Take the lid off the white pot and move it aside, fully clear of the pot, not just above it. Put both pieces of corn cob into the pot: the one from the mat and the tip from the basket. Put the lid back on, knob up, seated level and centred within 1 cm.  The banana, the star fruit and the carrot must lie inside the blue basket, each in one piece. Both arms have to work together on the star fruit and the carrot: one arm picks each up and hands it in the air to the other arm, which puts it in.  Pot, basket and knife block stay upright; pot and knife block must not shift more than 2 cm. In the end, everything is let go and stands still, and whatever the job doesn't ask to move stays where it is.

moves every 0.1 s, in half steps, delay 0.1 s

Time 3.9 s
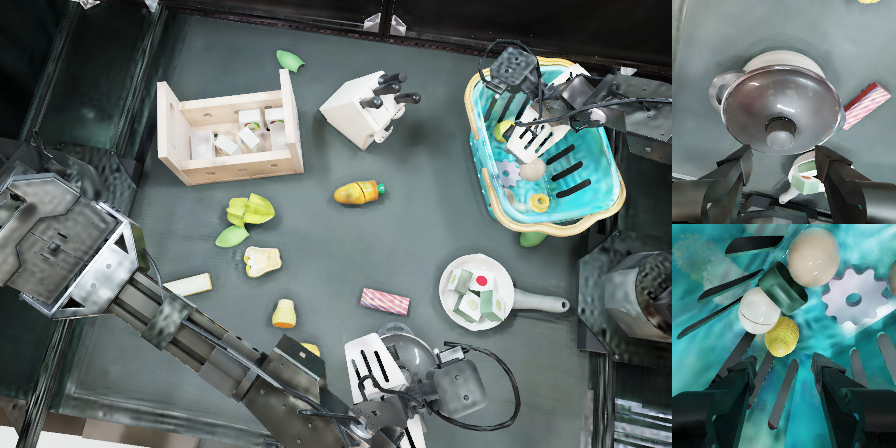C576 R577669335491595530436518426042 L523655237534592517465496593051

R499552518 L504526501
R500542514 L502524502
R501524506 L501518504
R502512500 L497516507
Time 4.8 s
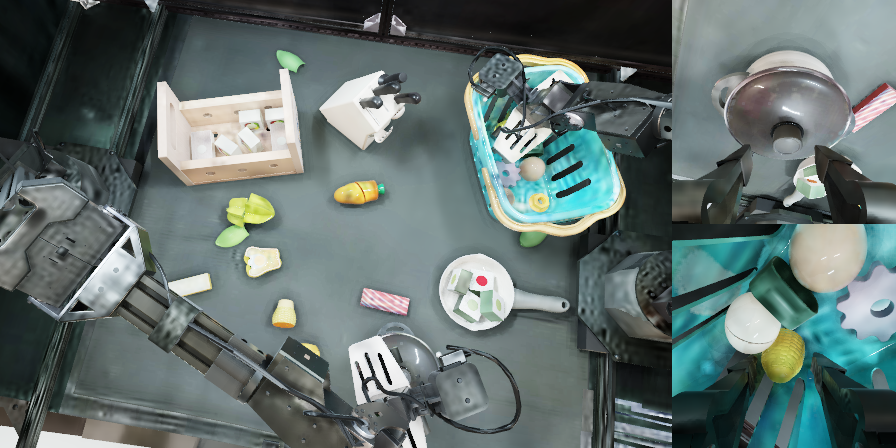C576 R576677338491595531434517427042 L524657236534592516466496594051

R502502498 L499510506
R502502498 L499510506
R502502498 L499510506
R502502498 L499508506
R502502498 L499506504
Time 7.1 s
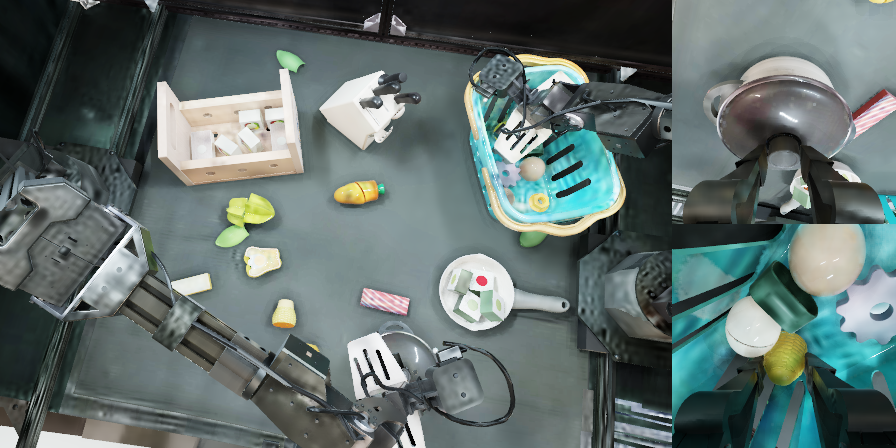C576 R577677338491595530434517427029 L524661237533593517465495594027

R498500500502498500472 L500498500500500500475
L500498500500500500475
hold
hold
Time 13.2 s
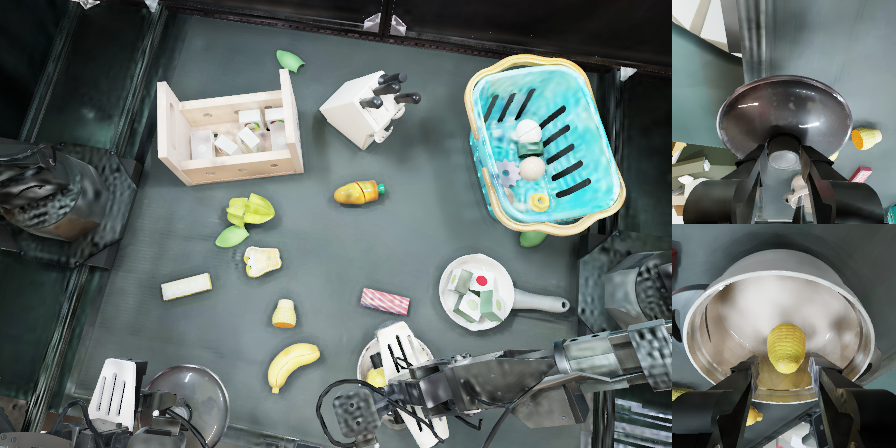C576 R519674234471595487535498406038 L451650225538593501510495599027

R483418496494512501520
R472386502490524499520
R447406524478564489511
R424438545471598480500
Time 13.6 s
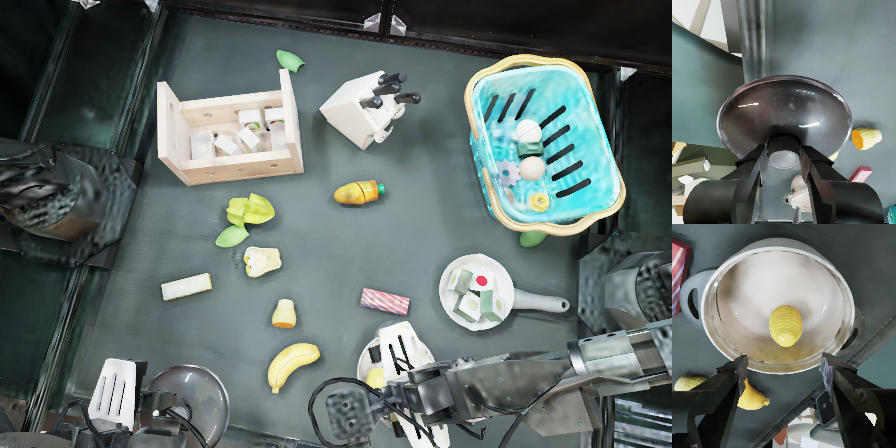C576 R516662234474596487518492402057 L451650225538593501510495599027

R412468563468614474500
R409482566468616472500
R410486562468614472500
R408484560468612474500
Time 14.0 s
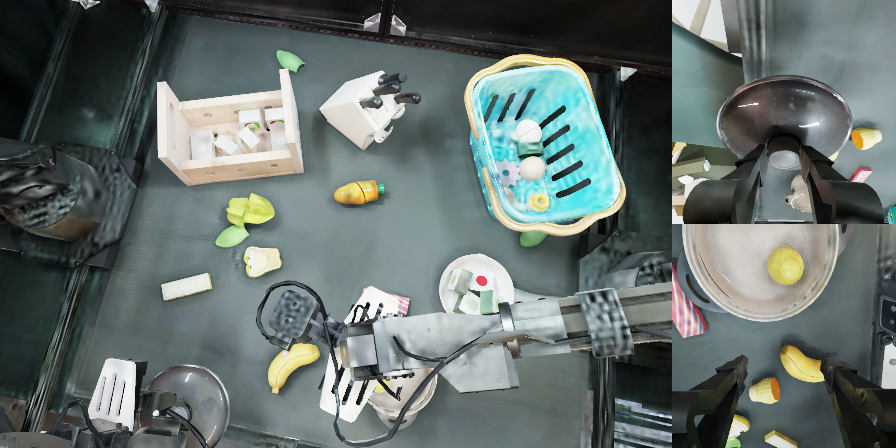C576 R502660244482597486443478421057 L451650225538593501510495599027

R410484560470610474500
R410484562472608476500
R419486554474598477500
R430488547477588479500
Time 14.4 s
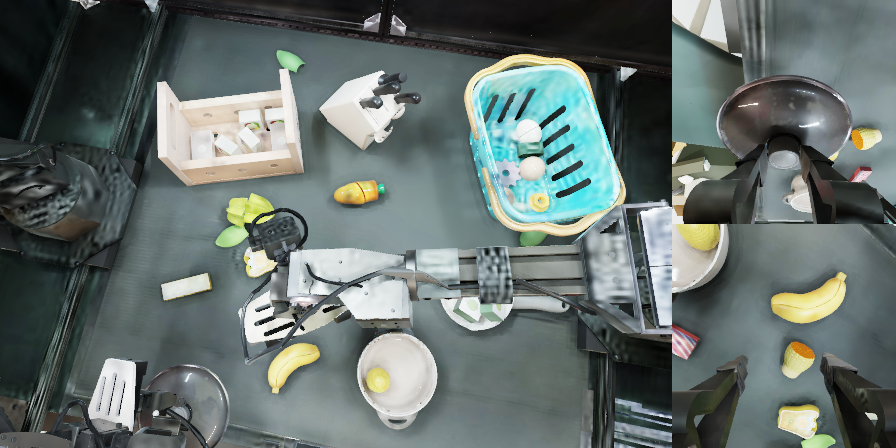C576 R487661252489597480403485481057 L451650225538593501510495599027

R453508527483562482500
R475528508488540486500
R487526494493518493500
R490514489498506500500
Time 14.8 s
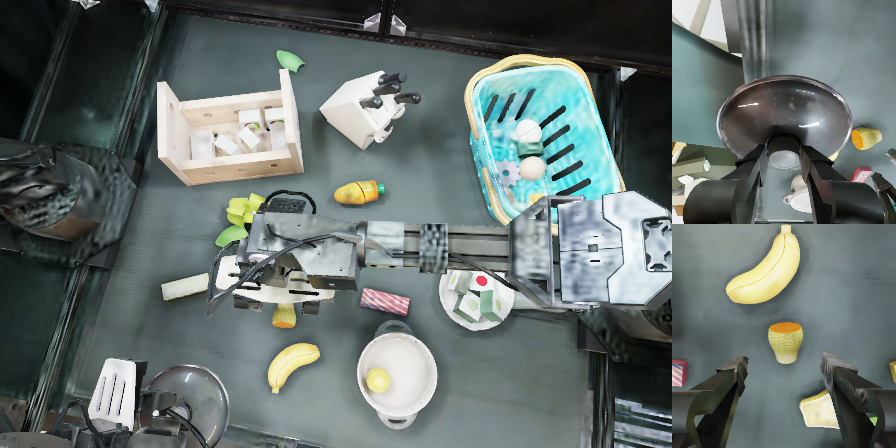C576 R482668255494597476401498513057 L451650225538593501510495599027

R489494492
R491484491
R495482491
R495482491
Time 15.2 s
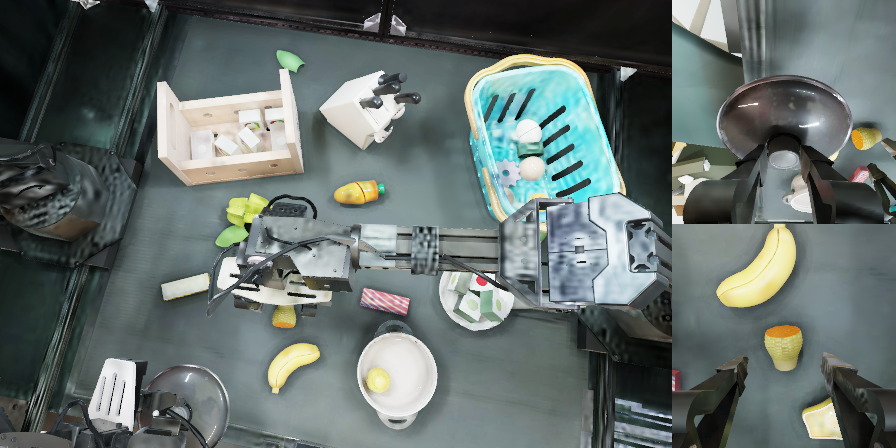C576 R481669255494597476401497515057 L451650225538593501510495599027

R495482491
R497482490
R497482490
R497482490
R497480490
R497480490
R497480490
R497480490
R495480493
R495482497
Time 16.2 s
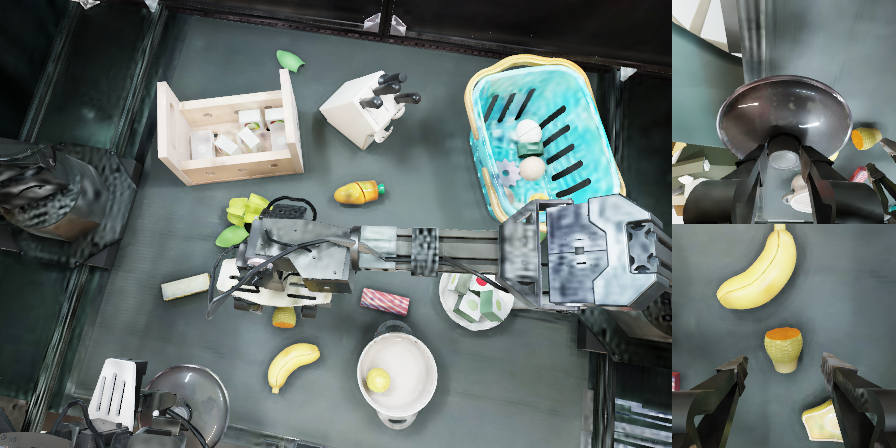C576 R481669255494597476401497514057 L451650225538593501510495599027

R494482499
R494482501
R494482501
R492486499
R488490500
R487510496
R491536491
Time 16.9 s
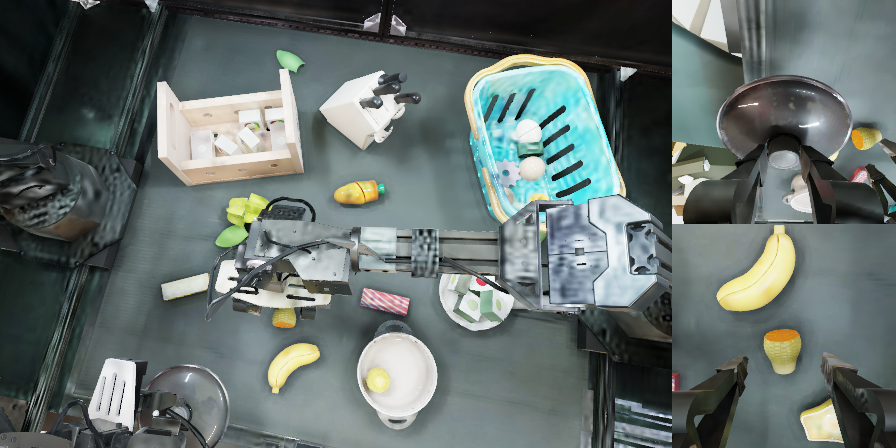C576 R480669254493597476401496514057 L451650225538593501510495599027

R494546487
R500544488
R503532492
R504524497
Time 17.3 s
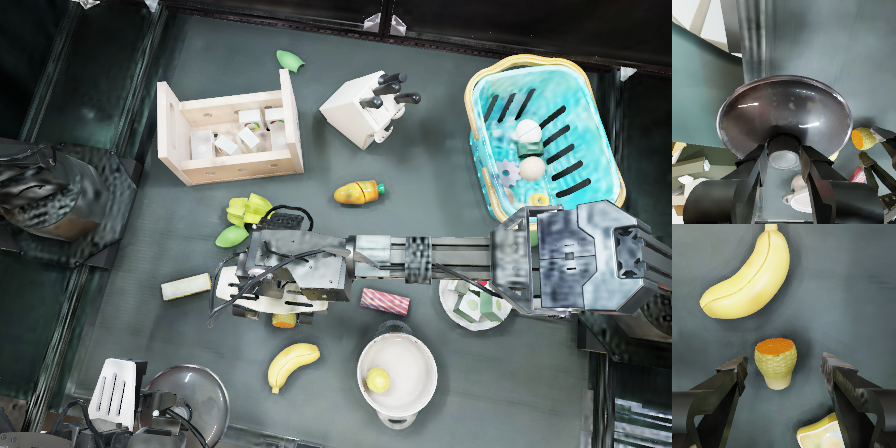C576 R479675253492597476401495514057 L451650225538593501510495599027

R504516497
R504510499
R502508500
R502506500
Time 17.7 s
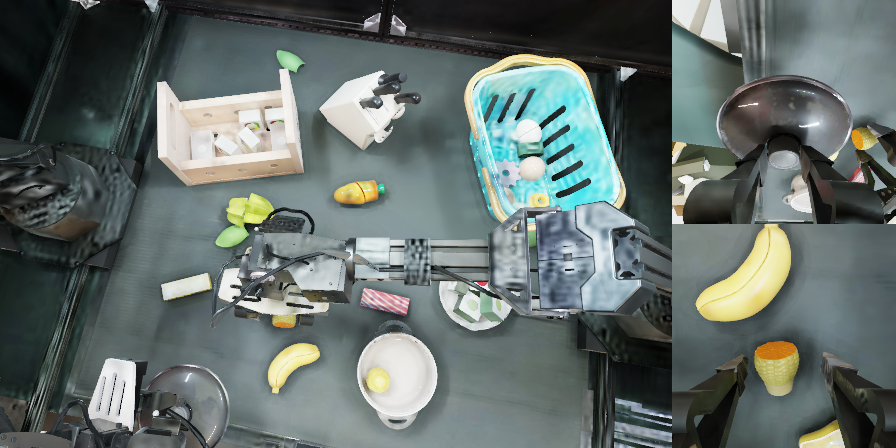C576 R479676253492597476401495514057 L451650225538593501510495599027

R502506500
R502504500
R502504500
R502504500
R502504500
R502504500
R502504500
R502504500
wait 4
R500500502500500500460
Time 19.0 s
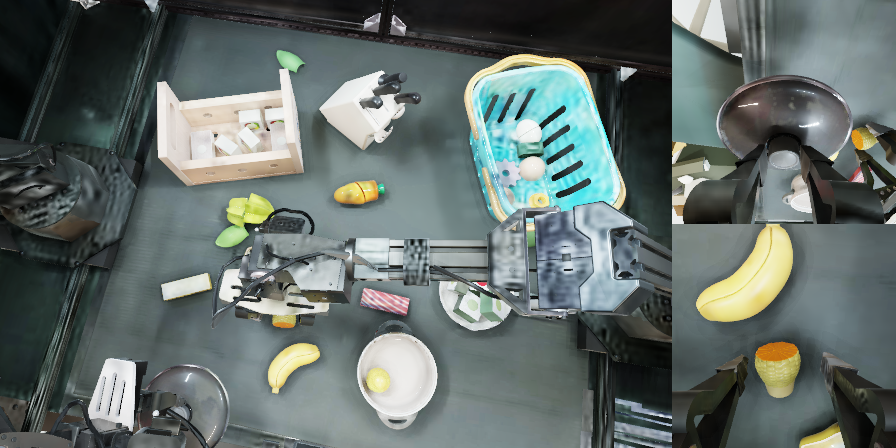C576 R479677252492597476401495514057 L451650225538593501510495599027

R500500500500500500460
R500500502500500500460
R500500502500500500468
R500500502500500500468
